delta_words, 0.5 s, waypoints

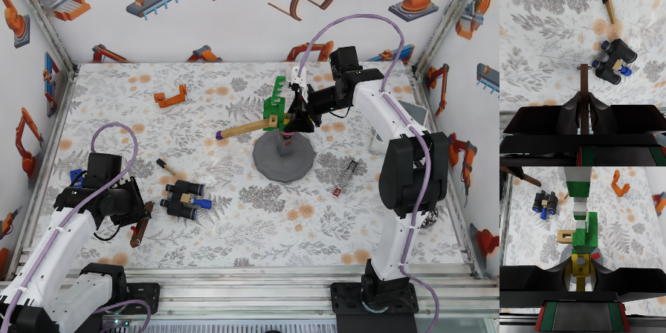R 103 782 583, -85 52 7, 8 0 100, 34. L -256 869 363, 14 89 43, 92 -28 28, 16. Camera 948, 1 87 50, 100 -1 0

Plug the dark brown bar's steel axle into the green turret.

R right 0 close 34 L right 24 up 49 away 24 tipaway 14 cw 21 tipright 10 close 16
